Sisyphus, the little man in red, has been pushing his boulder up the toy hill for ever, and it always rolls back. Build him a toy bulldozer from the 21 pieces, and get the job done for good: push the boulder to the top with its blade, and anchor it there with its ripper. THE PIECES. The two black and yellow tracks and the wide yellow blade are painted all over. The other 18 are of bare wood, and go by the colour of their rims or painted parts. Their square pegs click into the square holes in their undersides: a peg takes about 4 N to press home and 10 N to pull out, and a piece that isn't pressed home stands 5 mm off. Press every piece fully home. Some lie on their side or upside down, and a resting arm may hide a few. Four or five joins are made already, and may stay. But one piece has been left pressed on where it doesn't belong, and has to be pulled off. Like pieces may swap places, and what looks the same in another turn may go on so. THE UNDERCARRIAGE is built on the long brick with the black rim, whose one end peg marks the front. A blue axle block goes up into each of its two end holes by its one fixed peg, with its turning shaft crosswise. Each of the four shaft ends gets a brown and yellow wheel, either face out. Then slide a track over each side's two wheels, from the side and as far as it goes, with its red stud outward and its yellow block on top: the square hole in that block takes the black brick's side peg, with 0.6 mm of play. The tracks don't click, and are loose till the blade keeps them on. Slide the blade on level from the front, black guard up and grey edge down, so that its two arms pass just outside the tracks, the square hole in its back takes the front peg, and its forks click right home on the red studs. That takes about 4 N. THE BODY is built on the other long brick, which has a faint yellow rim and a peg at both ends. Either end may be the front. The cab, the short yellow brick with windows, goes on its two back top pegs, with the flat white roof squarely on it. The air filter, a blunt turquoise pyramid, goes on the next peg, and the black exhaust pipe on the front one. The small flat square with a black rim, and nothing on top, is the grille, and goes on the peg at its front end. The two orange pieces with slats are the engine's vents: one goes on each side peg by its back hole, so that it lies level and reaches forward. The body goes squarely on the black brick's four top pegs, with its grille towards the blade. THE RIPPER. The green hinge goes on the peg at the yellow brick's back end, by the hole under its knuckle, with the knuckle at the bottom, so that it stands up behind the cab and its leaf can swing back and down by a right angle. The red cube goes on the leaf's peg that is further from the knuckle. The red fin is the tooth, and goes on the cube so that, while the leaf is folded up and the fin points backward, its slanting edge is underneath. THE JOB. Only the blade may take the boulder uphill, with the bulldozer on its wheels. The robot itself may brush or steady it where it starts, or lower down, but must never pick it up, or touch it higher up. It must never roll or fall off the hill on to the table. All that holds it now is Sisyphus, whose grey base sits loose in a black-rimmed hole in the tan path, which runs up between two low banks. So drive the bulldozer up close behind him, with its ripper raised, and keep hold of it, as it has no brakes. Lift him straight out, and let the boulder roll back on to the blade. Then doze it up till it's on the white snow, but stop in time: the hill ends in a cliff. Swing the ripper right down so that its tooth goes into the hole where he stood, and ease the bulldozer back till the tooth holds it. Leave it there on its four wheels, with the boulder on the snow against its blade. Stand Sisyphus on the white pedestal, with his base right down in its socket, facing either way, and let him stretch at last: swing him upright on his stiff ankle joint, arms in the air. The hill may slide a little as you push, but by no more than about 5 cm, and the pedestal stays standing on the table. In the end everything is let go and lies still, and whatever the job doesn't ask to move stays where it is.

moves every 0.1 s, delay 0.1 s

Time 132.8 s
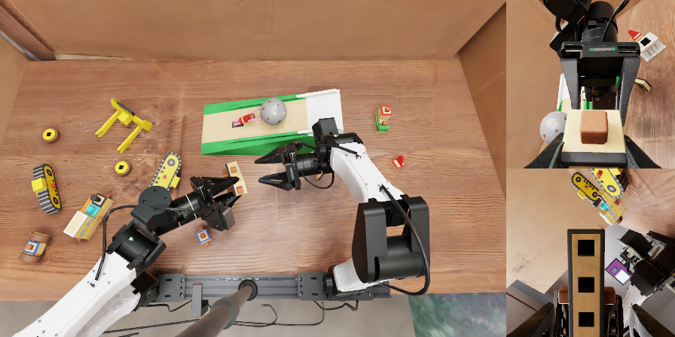C571 R501667309402520492520567428043 L491656298587521544520567429031

R524492509506508500500 L498507500485496506490
R518492506506506500500 L497507499484494506490
R514492504506505500500 L496507498483494507490
R508497502504502500500 L494507495482493507490
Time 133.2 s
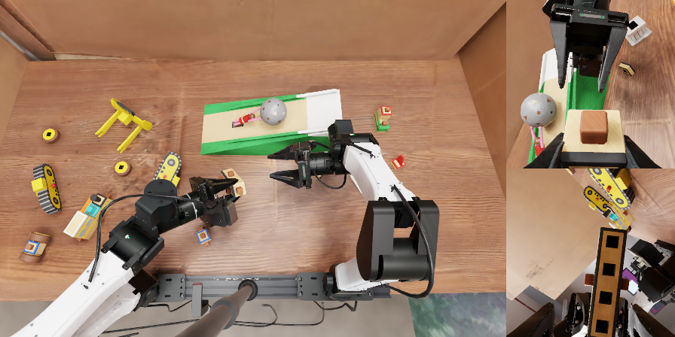C571 R507667312402520500514568428043 L490660297583536543517557419031

R505501501501501500500 L492507494482493508490
R503502501 L490505492483492508490
R503501502 L489505491483492508490
R503501502 L487504488484492509490
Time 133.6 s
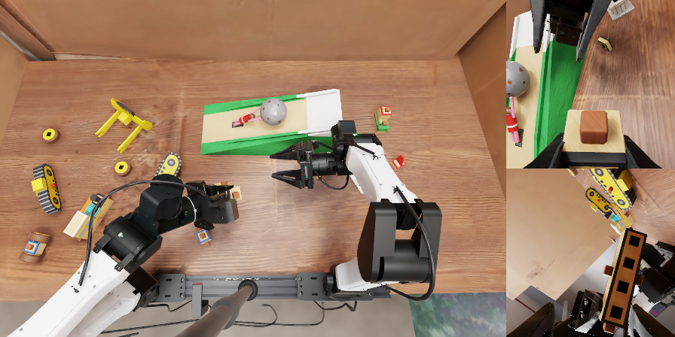C571 R508666312402520501513568428043 L486663294574554539517541410031

R503502502 L486504487484492509490
R503502502 L484503485484492510490
R503502502 L482502483485492510490
R503501502 L480501481485492511490
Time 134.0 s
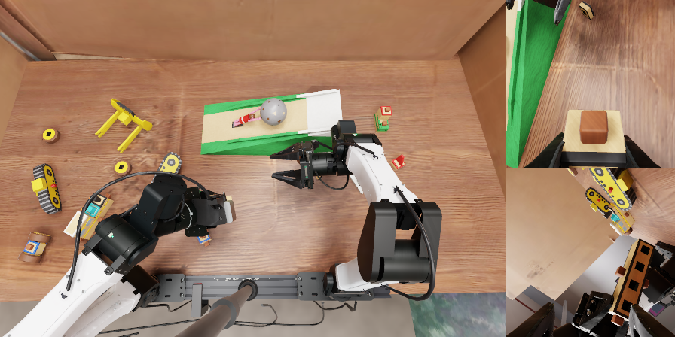C571 R508666312402520501513568428043 L481665288563570532518526405031

R503501502 L479501480486491511490
R503501502 L484505485486491512490
R502501502 L487512490486491513490
R502501503 L491519495486491514490
